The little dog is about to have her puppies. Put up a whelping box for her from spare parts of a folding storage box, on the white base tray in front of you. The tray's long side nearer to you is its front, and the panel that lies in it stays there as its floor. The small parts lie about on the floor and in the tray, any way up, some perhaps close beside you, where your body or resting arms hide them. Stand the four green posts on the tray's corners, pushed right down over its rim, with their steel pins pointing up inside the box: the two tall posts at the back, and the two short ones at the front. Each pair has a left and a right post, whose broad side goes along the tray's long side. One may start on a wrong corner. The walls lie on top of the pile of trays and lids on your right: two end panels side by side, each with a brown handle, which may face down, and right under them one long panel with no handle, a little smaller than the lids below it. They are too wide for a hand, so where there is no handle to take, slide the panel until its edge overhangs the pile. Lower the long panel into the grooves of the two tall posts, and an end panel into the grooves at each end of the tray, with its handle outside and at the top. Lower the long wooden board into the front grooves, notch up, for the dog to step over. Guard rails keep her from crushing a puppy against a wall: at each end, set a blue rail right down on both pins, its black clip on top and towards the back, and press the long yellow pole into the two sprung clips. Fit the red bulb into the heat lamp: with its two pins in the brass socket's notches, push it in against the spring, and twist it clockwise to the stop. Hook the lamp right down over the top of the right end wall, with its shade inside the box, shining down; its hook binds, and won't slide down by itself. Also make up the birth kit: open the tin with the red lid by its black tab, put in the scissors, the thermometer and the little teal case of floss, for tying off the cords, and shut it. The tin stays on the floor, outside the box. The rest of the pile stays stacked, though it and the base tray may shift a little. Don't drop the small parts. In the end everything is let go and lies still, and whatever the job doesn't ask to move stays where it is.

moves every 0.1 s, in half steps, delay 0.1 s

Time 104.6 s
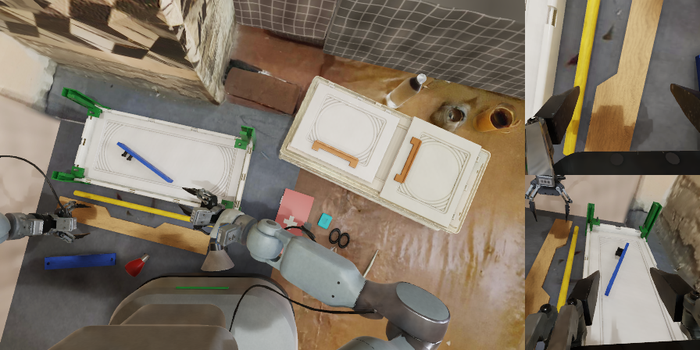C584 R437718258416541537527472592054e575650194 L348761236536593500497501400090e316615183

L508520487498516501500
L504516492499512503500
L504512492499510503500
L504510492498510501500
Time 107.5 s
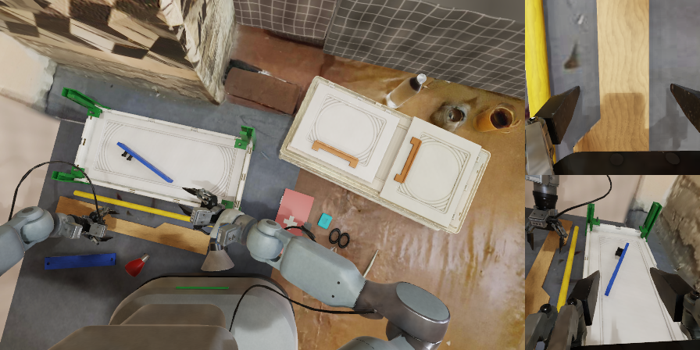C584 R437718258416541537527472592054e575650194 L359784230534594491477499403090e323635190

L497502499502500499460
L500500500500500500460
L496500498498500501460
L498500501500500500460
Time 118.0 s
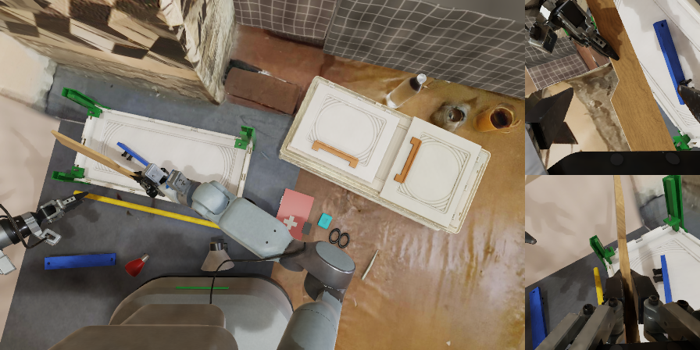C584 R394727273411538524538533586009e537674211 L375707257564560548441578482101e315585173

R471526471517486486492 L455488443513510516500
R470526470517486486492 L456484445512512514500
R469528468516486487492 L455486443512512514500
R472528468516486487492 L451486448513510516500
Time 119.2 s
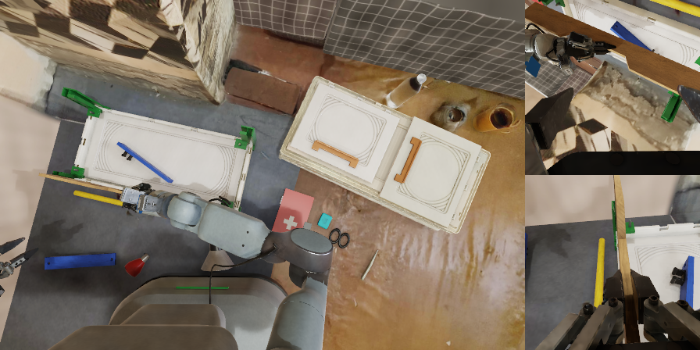C584 R381738261415550517521501598009e527674219 L346698226555565553418555518101e322562172

L474492476506506508500
L475494473506504508500
L481494479506504506500
L485496481503504505500
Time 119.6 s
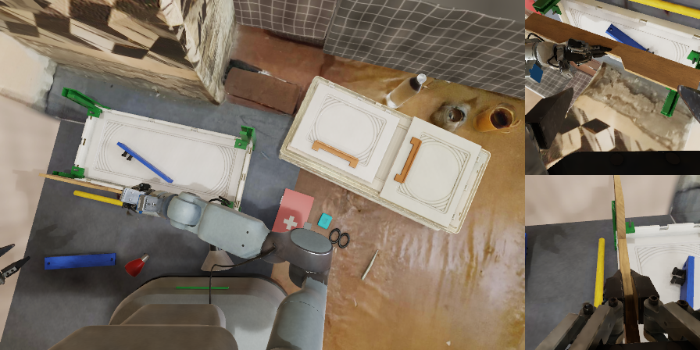C584 R381739261415550518521501598009e527674219 L342696222554565554416550523101e323560172

L487496487
L488496489502502503500e503500476
L488496489505502504500e503500472
L487494492505502504500
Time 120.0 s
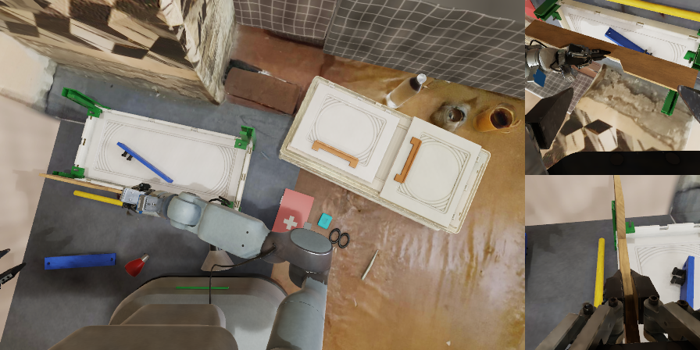C584 R381739261415550518521501598009e527674219 L340696219553566554416547526101e323560170

L491496489
Re502494511 L494498494
Re502494511 Le501500487
Le501500487
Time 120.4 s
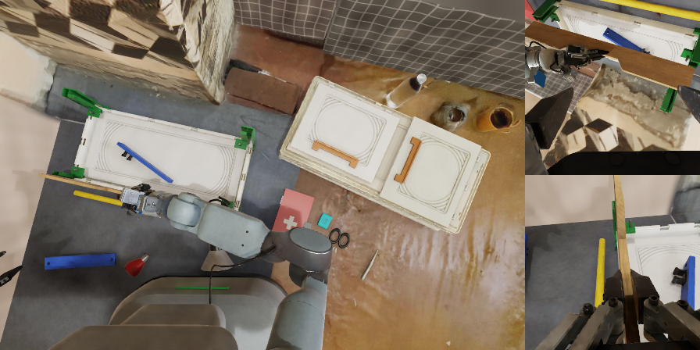C584 R381739260415550518521501598009e527673220 L338695217552566554415546527101e324560168

hold
hold
hold
hold
hold
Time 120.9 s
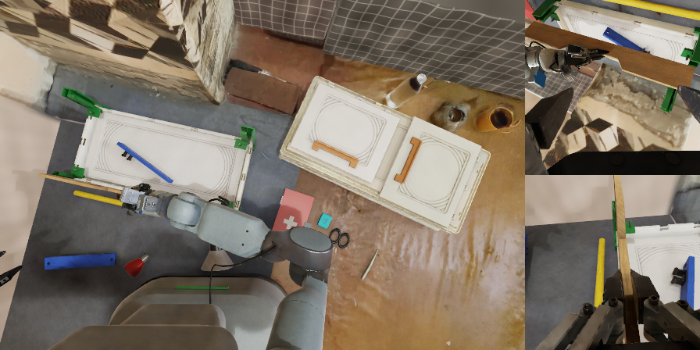C584 R381739261415550518521501598009e527673220 L338695217552566554415546527101e324560167

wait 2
R497510499
R494520499499500503492
R495518496
R498512494
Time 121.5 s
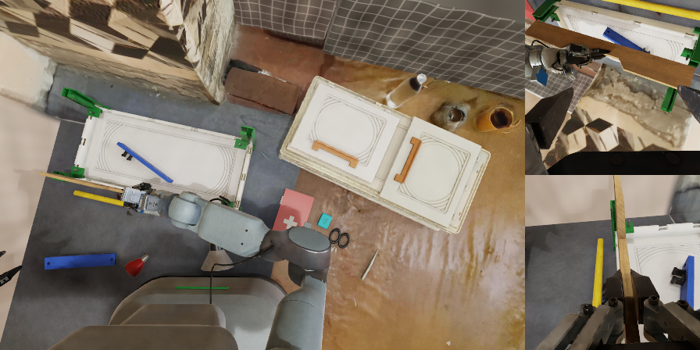C584 R381741261415549518521501598009e527673220 L338695217552566554415546527101e324560167

R497506495
R495506496
R497508495
R497510492
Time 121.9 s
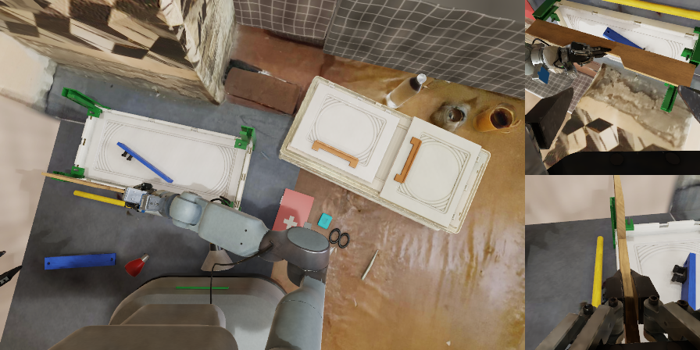C584 R381742261415549518521501598009e526674220 L338695217552565554415546527101e324560167

R496508493
R496512493
R498518494
R500522493
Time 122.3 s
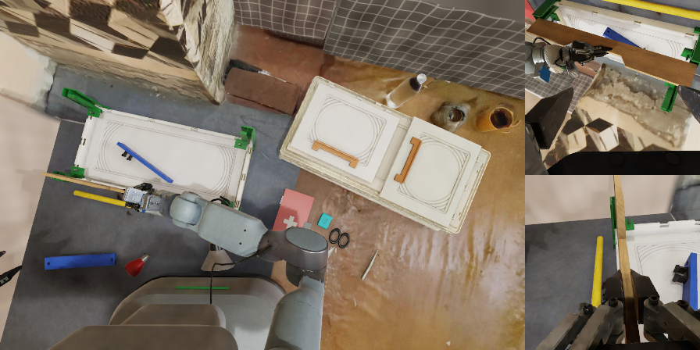C584 R381743261414548518521501598009e525674220 L338695217552565554415546527101e324560167

R500518493
R502514492
R500508493
R500508493
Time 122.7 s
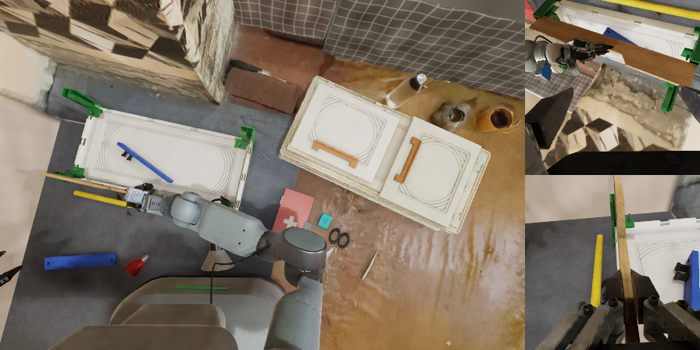C584 R381745261414548518521501598009e524674219 L338695217552565554415546527101e324560167

R500508493
R500506493
R500504493
R499504496
R501502497
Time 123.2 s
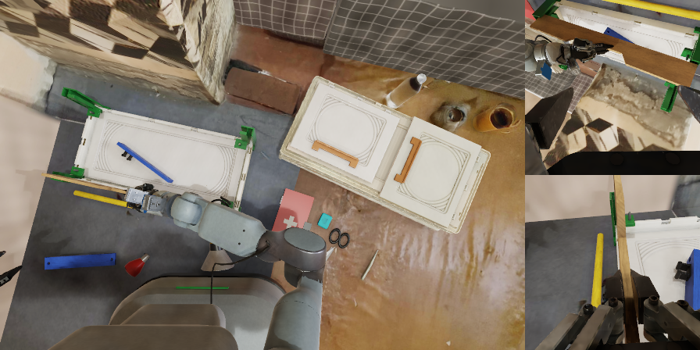C584 R381746261415549518521501598009e524674219 L338695217552565554415546527101e324560167

hold
hold
R499496503
R499496503
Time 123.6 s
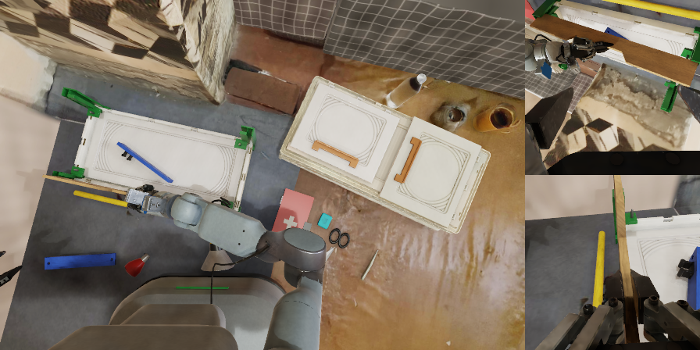C584 R381746260415549517521501598009e524674219 L338695217552565554415546527101e324560167

R499496503
R499496503
R499498503
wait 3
R500484500
R500468500
R498462501499500496492
R497466502498500489492
R497478502500500493492
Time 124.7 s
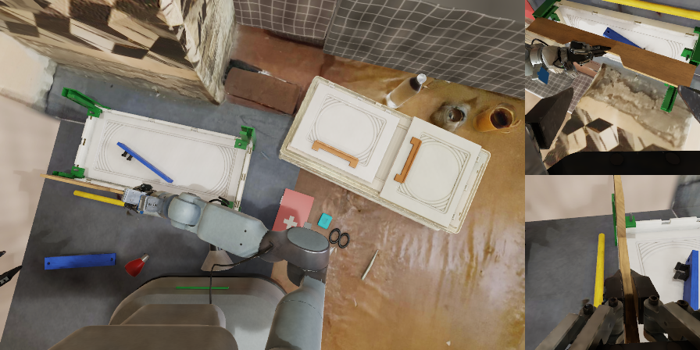C584 R381742260416552517521501598009e526673220 L338695217552565554415546527101e324560167

R497486502
hold
hold
hold
